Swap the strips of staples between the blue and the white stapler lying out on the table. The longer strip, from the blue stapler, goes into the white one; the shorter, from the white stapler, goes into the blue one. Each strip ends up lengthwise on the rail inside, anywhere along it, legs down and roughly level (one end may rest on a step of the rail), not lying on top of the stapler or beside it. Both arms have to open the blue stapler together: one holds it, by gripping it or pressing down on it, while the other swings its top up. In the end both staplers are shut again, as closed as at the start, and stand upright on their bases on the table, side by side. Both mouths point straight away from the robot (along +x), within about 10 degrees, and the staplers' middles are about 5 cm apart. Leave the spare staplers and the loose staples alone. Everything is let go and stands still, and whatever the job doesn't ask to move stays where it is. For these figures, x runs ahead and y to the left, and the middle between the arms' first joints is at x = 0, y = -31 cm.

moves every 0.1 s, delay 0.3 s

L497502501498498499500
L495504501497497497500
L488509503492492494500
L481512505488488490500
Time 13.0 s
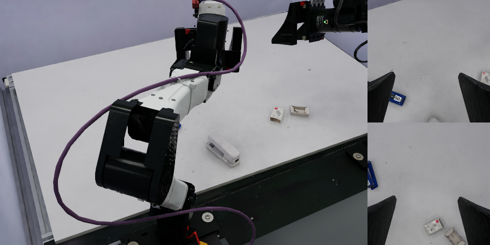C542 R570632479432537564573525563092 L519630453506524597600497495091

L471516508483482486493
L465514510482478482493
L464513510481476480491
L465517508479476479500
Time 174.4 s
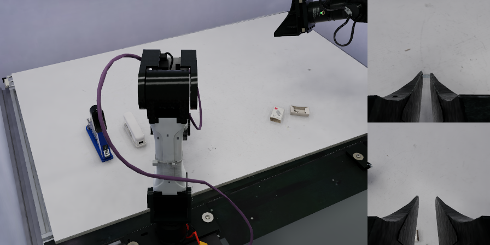C542 R569638497416536541551526582026 L495671465497535594600500503010

L466523481444490492500
L460524472445489491500
L457520466448488490500
L450516459452487489500
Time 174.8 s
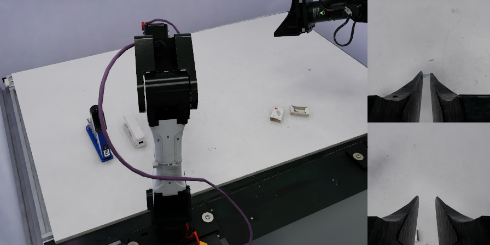C542 R569638497416536541551526582026 L482666473490567573599499514010

L445512454455486488500
L443512449460487488500
L443512447463488488500
L451513446469492488500
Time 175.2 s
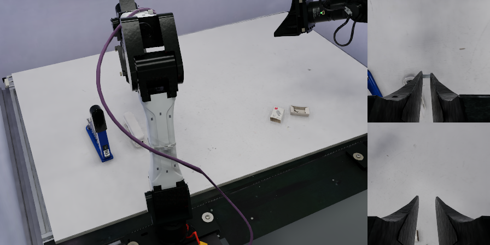C542 R569638497416536541551526582026 L464668470488592538595499531010

L457512450473494489500
L471513457478498491500
L480512465482500492500
L492512475486502494500
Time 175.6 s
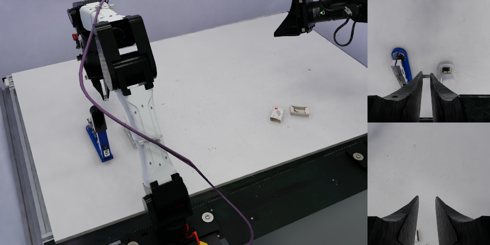C542 R569638497416536541551526582026 L444671459494599512589500546010

L499512482489503494500
L501513487491503495500
L501513489493503496500
L500511491494502497500
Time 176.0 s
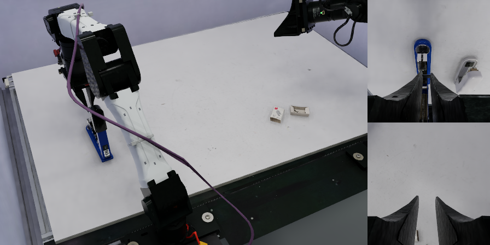C542 R569638497416536541551526582026 L438675452500600500587500549010

L500507492495502498500
L501506493495502498500
L501506493495502498500
L501506493495502498500
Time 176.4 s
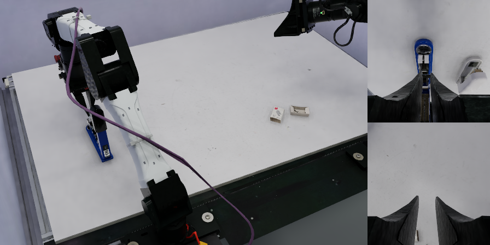C542 R569638497416536541551526582026 L438677451502600498587500548010

L501505493496502498500
L501505493496502498500
L500504495497502498500
L500503495497502499500
L500503495497502499500
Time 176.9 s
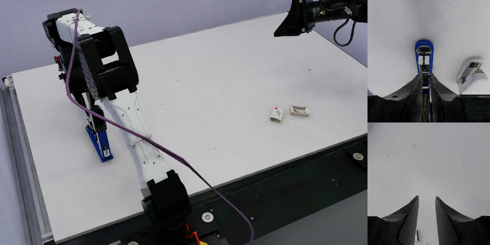C542 R569638497416536541551526582026 L438677451502600497588500548010

L500502496497502499500
L500502495497502499500
L500502496497502499500
L500502496497502499500
L500502496498502499500
L500502496
L500502496
L501502496498501499500
L501502495497501499500
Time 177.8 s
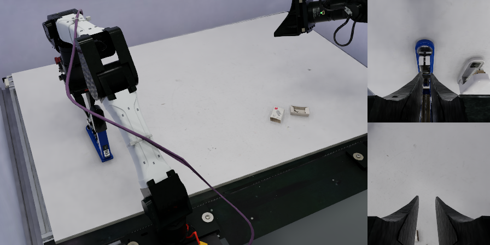C542 R569638497416536541551526582026 L438678451502600496588500548010

L501502495497501498500
L501502495497501498500
L501502495497501499500
L501502496
L501502496
L501502496
L501502496
L501503495
L501504495497501498500
L501506494497501498500
L502508493496501497500
L502511492495501497500
L502510492495501497500
L502509492495501497500
L502507493496501498500
L502505494497501498500
L502504494497501498500
L502504493497501498500
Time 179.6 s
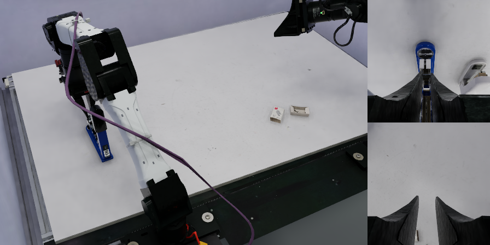C542 R569638497416536541551526582026 L438680450503600494588500548010

L502504493497501498500
L502504493497501498500
L502504493497501498500
L502504493496501498500
L503504494497501498500
L502504494497501498500
L502504495497501498500
L502504495497501498500
L502504495497501498500
L502504495497501498500
L502504495497501498500
L501503496
L501502497
L501501498
hold
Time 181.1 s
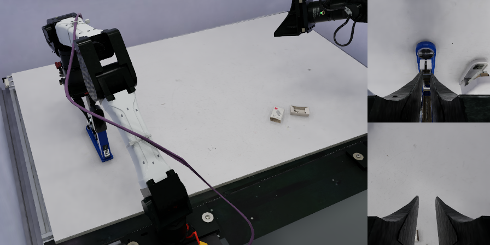C542 R569638497416536541551526582026 L438680449504600493588500548010

hold
L500500498499501500514
L500500498499501500514
L500500499500501500511
hold
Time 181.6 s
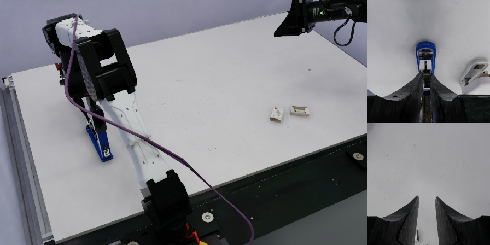C542 R569638497416536541551526582026 L438680449505600492588500547012

hold
hold
L500498499
L500497499
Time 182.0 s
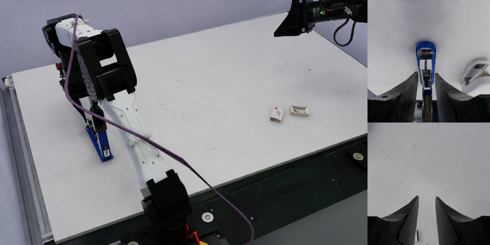C542 R569638497416536541551526582026 L438680449504600492588500547023

L500490499503500502505
L500484500505500503505
L501473498512500507513
L500459498519500511510
L500444497530500517518
L497435501539500521512
L498441500544501524516
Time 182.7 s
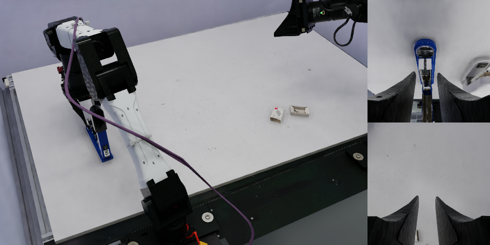C542 R569638497416536541551526582026 L441680445504600492588500547036

L499449501547501524508
L501462499547502524508
L502468498547502524500
L502473498546503524500
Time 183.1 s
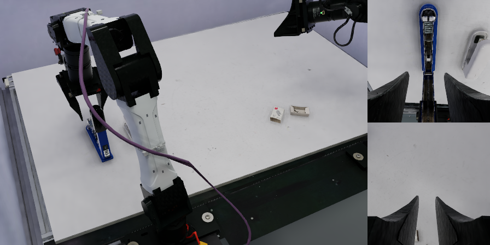C542 R569638497416536541551526582026 L444664437486596523588501548055

L502473499545503524500
L500476503541503522500
L499479505536504520500
L498485508530504517500
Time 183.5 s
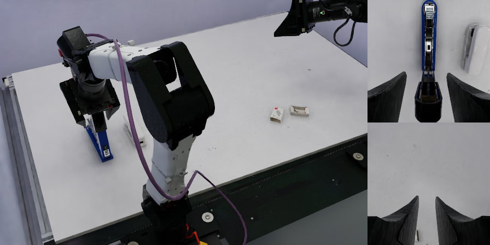C542 R569638497416536541551526582026 L449662427469578554587500550057

L499490508526504515500
L498488511520504512500
L496483513516504509500
L494477516513504508500
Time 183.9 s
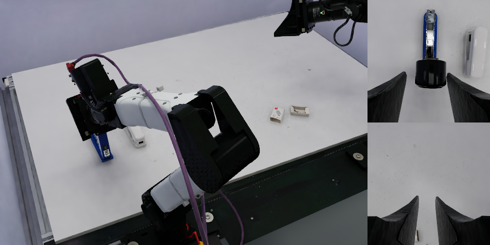C542 R569638497416536541551526582026 L451664423460560569587499550057

L495478514510503506500
L497483511508503505500
L498485510507502504500
L498485510507502504500
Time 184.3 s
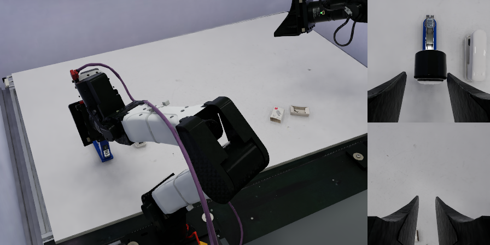C542 R569638497416536541551526582026 L450664423458552575587500549057

L498485510507502504500
L498485510507502504500
L498485510507502504500
L498486509507502504500
L499489507505502503500
L500492505504502502500
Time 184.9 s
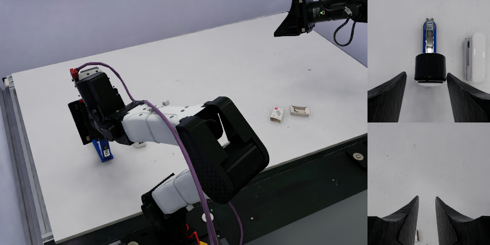C542 R569638497416536541551526582026 L450663424458551575587500549057

L501496503
L501497502
L501498501
hold
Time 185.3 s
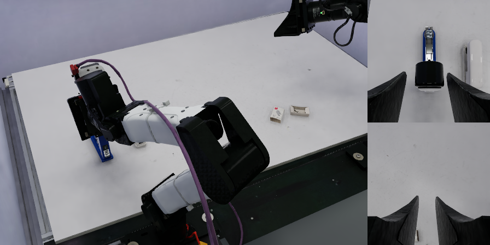C542 R569638497416536541551526582026 L450661426458546578588500547057

hold
L500499501501500500460
L500499500501500500460
L500500500501500500460
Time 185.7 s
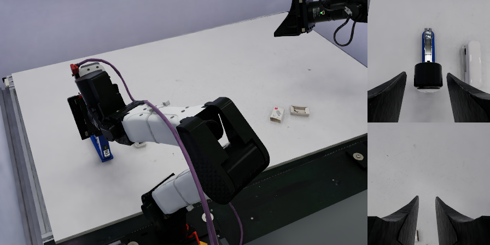C542 R569638497416536541551526582026 L450660426458546579588500547057

L500500500500499500471
L500500500500499500471
L500500500500499500471
L500501502498499499490
